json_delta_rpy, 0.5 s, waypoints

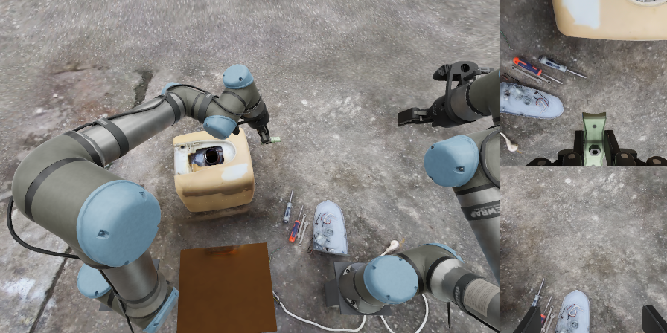R 367 -455 706, 46 -2 -89, -1 -100 1, 88. L 467 -66 494, 7 -31 -95, 98 21 0, 22. Camera -109 -5 1257, 51 0 -86, 2 -100 1

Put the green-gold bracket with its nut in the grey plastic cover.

{"right": {"position": {"x": 71.7, "y": 120.9, "z": -53.3}, "rotation": {"roll": 16.9, "pitch": 14.5, "yaw": -21.9}}, "left": {"position": {"x": -0.1, "y": -0.1, "z": -0.4}, "grip": 0.00}}
